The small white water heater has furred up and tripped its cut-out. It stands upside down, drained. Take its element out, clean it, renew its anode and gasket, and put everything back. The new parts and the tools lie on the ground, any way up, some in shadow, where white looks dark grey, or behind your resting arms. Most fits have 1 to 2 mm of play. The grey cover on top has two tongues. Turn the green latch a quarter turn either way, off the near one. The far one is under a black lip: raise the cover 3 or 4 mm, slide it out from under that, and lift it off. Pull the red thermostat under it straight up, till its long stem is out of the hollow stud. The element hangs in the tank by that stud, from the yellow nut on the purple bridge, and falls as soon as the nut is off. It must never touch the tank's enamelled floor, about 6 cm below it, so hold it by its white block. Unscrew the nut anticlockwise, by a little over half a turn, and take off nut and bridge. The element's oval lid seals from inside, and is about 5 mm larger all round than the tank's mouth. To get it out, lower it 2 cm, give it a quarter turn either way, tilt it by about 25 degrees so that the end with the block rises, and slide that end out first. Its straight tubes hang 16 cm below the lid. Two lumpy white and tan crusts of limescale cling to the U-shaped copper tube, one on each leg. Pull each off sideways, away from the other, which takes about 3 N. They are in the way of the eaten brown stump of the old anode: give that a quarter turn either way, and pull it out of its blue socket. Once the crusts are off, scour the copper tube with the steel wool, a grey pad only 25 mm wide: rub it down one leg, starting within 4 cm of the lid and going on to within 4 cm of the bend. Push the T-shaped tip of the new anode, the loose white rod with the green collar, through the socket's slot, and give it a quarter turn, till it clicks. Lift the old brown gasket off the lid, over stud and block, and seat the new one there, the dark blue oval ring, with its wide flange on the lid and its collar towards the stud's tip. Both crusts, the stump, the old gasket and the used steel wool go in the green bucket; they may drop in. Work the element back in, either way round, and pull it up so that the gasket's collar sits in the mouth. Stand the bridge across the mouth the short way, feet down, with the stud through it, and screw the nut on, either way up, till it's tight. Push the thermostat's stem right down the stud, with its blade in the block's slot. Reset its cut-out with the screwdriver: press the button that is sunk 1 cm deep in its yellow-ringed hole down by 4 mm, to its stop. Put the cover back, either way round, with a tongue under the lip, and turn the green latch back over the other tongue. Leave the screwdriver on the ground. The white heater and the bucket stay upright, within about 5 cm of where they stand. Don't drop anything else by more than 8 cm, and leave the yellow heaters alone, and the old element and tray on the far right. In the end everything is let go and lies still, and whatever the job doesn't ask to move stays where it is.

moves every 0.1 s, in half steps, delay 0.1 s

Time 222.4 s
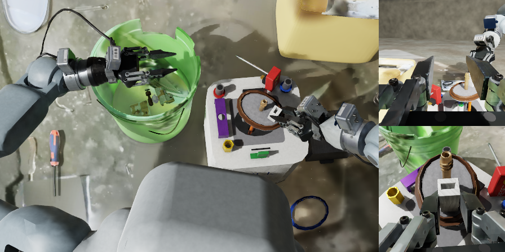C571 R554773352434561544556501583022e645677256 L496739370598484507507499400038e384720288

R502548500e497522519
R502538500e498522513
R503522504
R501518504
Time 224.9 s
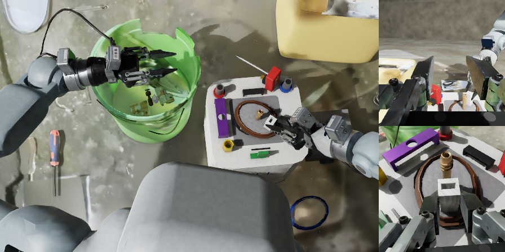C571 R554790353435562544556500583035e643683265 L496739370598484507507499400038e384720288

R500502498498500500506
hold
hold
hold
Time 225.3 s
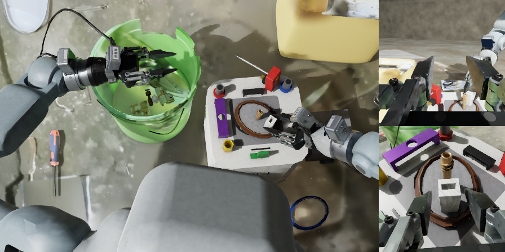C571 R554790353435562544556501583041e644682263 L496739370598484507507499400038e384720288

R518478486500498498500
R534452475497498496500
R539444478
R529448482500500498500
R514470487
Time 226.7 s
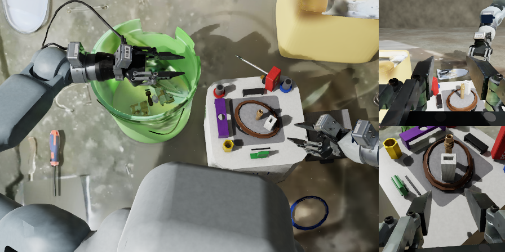C571 R568784342435568535545497589041e646678250 L501744369600497499499503400038e387720293

R565534469502482487500 L534526498506512519500
R543524482500490492500 L520518498504508511500
R541528480499488492540 L522520496505508513500
R545536471500480488540 L528530495504510520500
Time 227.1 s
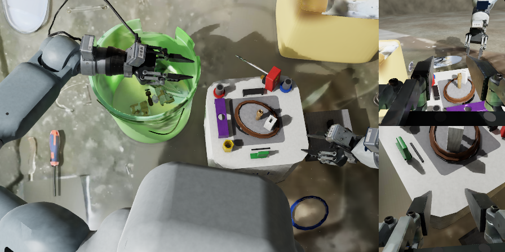C571 R577789337436572528534494594051e646678249 L506749369599509492492505400038e390719298

R555544469499480486540e500512498 L536524495506512519500
R545548467499480486532e499514506 L537526493506514521540
R539554468499478486520 L537530493506514523540
R533552469498480488510 L532526496506512521540
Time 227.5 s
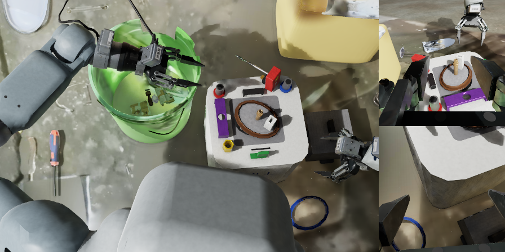C571 R587798330441579519518491598099e646679251 L513755368596525485482507402067e393719304

R527558469496480489500 L531526494506512521534
R524564465495476487500 L535530493506514523522
R518560466496478489500 L535528493506512519511
R518560468498478490500e495524525 L533526494506512519500
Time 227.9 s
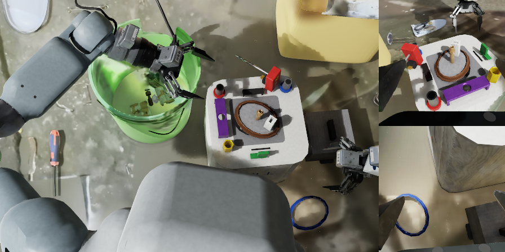C571 R591809325446583508502492600101e645682257 L519760367589540478473508404101e399718311

R518566464498476488500e493528528 L531532492506512523500
R512560467496480491500 L533526494506512521500
R511558470496478491500 L533526492506512521500
R518564466496476489500 L531530492506512523500
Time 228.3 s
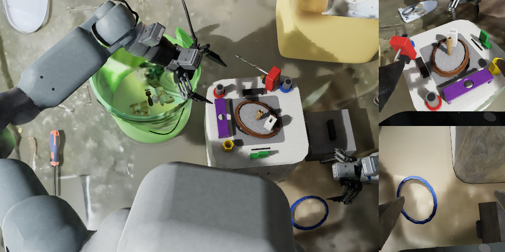C571 R594821318452588498485493599101e643686263 L525766366580554474464507407101e405717318

R516562466496478491500 L529526492506512521500
R516562466496478491500 L531526492506512521500
R518564464496476489500 L531530492508512523500
R514558467496478491500e488534521 L529526491508512521500
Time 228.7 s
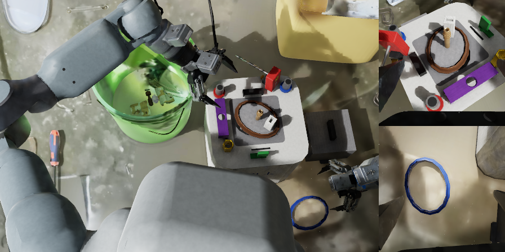C571 R597833312460591489468497595101e641690270 L531772364568568471456506410101e413715325

R511546471497484493500e490530510 L529526491506512523500
R508538478499488494500 L527528493506510523500e546470538
R503530485499490496500 L527524491506510519500e541470535
R502520489499492496500 L513520495505506513500
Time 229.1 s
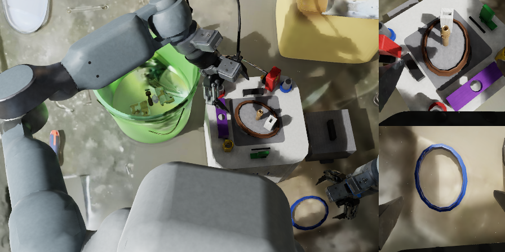C571 R599841308465592484459500591101e639695273 L537777362555578470449503414101e422711331

R503512493 L511516496504504511500
R499504496 L509516496504504511500
R499502496 L513512493504506509500
R499502496 L511512496504506509500e524476518
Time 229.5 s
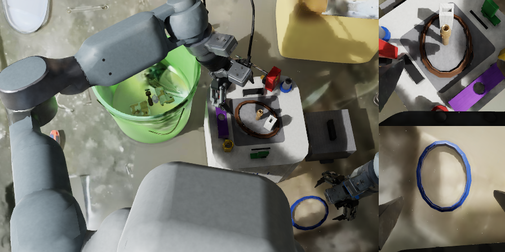C571 R599842307466593484457500590101e639696274 L539779362549582471446502416101e427708335

R499502496 L510514498502504510500e524474518
R499502496 L508512499504504509500
L506512499503502507500
L504506499
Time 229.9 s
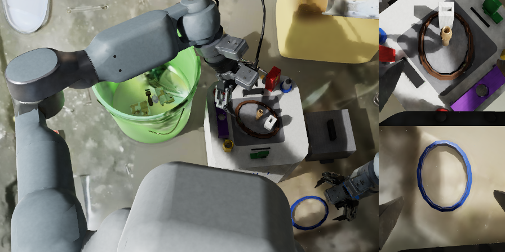C571 R600842307467593484457500590101e639696274 L540781361543585471444500417101e430705337

hold
hold
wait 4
R491528496 L513526492
R482550491 L524548487
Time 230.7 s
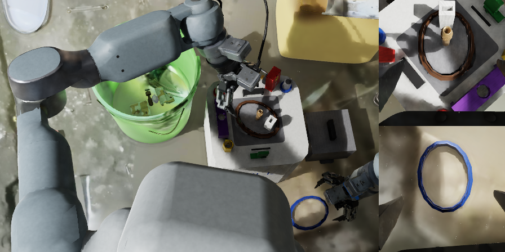C571 R599844307466593484457500590101e638697275 L542782362543586472444501417101e432706337

R485546487498498500500 L523548479
R494538489 L515540485
R495534495 L515532491
R491532494 L512530490
